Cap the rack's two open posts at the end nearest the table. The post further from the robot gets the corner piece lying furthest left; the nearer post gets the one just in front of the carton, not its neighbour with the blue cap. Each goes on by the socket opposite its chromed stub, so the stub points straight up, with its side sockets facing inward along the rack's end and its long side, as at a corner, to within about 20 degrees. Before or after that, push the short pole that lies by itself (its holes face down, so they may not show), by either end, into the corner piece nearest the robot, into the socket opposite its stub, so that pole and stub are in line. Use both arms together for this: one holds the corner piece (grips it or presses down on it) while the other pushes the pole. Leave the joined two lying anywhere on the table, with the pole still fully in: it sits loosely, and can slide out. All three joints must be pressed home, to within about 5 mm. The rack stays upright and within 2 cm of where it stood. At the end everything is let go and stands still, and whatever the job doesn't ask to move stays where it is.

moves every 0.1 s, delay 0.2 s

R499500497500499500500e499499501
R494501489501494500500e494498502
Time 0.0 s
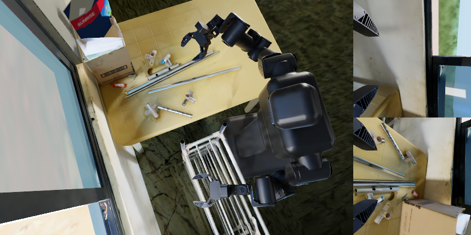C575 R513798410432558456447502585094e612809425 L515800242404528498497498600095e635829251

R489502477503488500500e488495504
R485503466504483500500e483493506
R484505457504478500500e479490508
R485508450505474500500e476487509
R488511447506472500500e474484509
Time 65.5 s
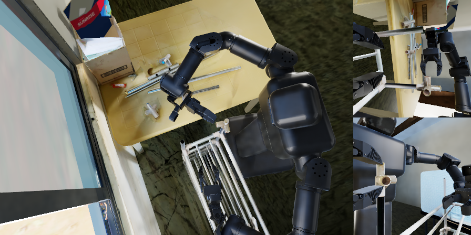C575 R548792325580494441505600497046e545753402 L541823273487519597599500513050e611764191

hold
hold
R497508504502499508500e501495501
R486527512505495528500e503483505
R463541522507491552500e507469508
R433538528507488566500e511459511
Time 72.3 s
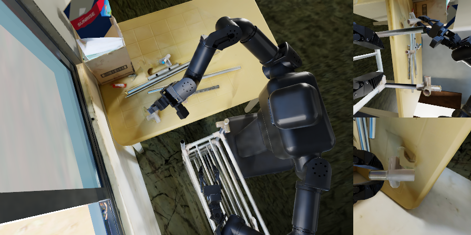C575 R468820344442581491450455426023e552716395 L541823273487519597599500513050e611764191

R473478485497491514490e498503500
R469472480497488518490e498504500
R469465475497485521490e497505500
R472459469496482523490e497505500
R477453464496479525490e497506500
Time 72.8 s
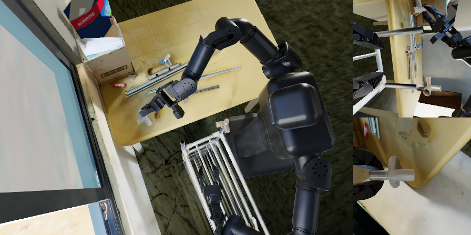C575 R454806334425560474481442421023e552717395 L541823273487519597599500513050e611764191

R485450460497477526490e497507500
R497451456497474526490e496507500
R510452453497471526490e496507500
R524457455498469526490e497507500
R536464459499468525490e497507501
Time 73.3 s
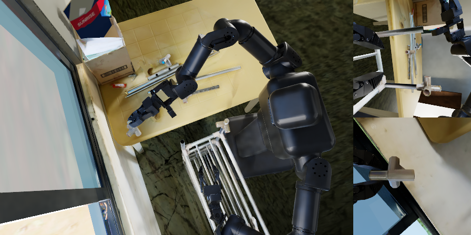C575 R450780312427520435546443432023e550720396 L541823273487519597599500513050e611764191

R546475465501467522490e497507501
R553485472503466520490e497507501
R557494480504467519490e497507500
R559503488505468517490e497507500
R558511496506470514490e497506500
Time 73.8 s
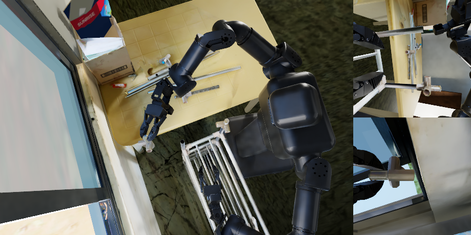C575 R476767294477502403594474477023e549723396 L541823273487519597599500513050e611764191

R553515504506473512490e498506500
R546517509506475510490e498506500
R538519512506479507490e498505500
R530516512505484506490e498504500
R522512510504488504490e499503500
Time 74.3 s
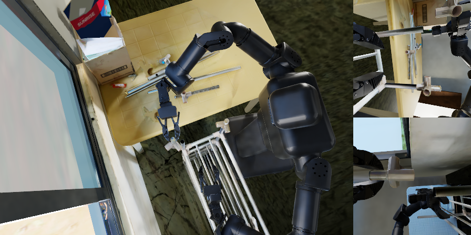C575 R503775295524514404597494524023e548725396 L541823273487519597599500513050e611764191

R512507507502493502490e499502500
R504503502e499502500
hold
hold
hold
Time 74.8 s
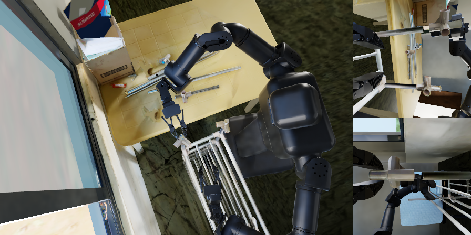C575 R509778298535519408594497535023e548726396 L541823273487519597599500513050e611764191

hold
R500502499
R501504499
R501505499501500501490
R502505499
R502505500
R502504499
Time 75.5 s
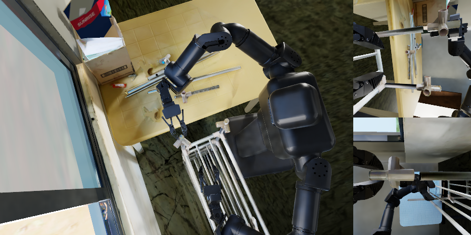C575 R509780298534519408594497534023e547727396 L541823273487519597599500513050e611764191

R501505499
R502506499
R501506500
R501506500
R501506500
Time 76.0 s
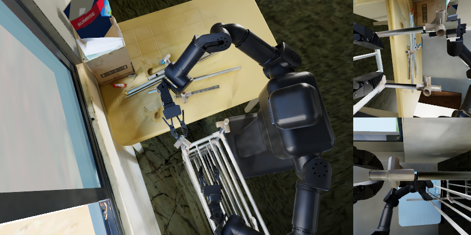C575 R509781298534519408594498535023e547728396 L541823273487519597599500513050e611764191

R501505499
R500505499
R500505500
R501504500
R501503500
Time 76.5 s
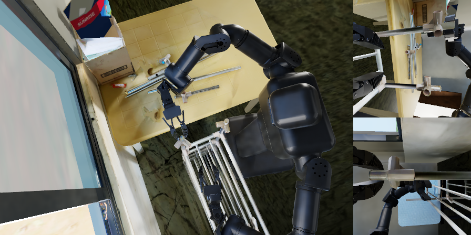C575 R509783298534519408594498535023e547729395 L541823273487519597599500513050e611764191

R501503500
R501503500
R501504500
R501504500
R501503500
R501503500
R501503500
R501503500
R502503500
R502503501
R503502501
R503502501
R502502501
R501503500
R501503500
